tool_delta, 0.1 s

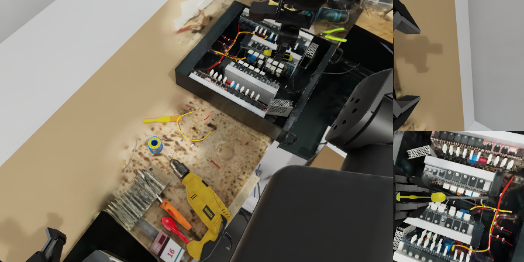R 274 677 599, 0 100 0, 30 0 96, 21. L -365 620 10, -61 57 55, 66 -2 75, 107. Camera 819, 0 91 43, 100 0 0

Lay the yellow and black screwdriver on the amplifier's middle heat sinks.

R491543506500501507479
